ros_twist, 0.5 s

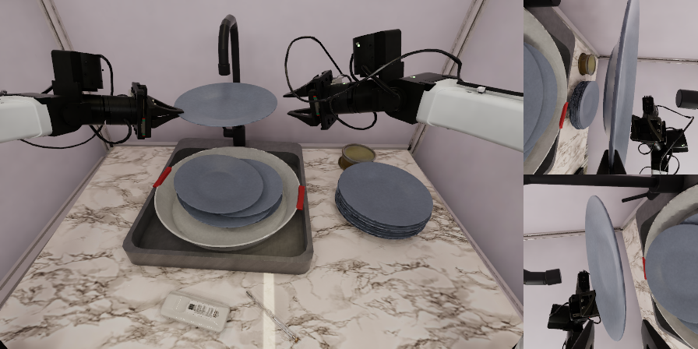R 454 -65 319, 52 79 -34, -18 -29 -94, 37. L 456 186 293, 47 -85 -25, 14 -21 97, 3. Camera -79 1 563, 77 -1 -64, 0 -100 2

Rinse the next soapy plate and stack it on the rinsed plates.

right_twist: {linear: {x: 0.012, y: 0.064, z: -0.040}, angular: {x: -0.01, y: 0.04, z: 0.09}}
right_gripper: {position: 0.038}
left_twist: {linear: {x: 0.000, y: 0.002, z: 0.005}, angular: {x: 0.00, y: -0.01, z: 0.00}}
left_gripper: {position: 0.000}
